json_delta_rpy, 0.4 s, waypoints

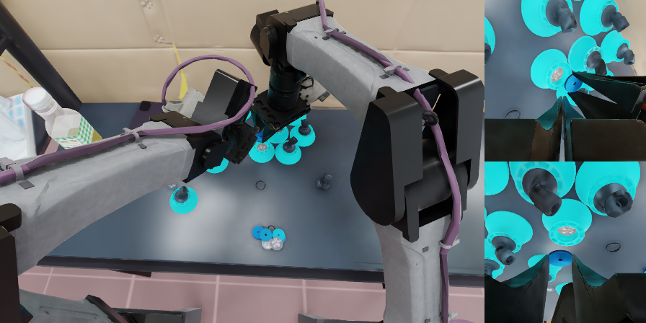R 398 -14 70, 2 1 -100, -81 -58 -2, 23. L 368 17 86, 62 -13 -78, 61 -54 58, 0. Camera 71 8 578, 45 4 -89, 4 -100 -2

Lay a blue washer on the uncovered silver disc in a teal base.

{"right": {"position": {"x": -4.3, "y": -4.0, "z": -18.4}, "rotation": {"roll": -1.0, "pitch": 2.0, "yaw": -0.6}, "grip": 0.21}, "left": {"position": {"x": -8.1, "y": -1.2, "z": -28.3}, "rotation": {"roll": 1.8, "pitch": 2.0, "yaw": 1.3}}}
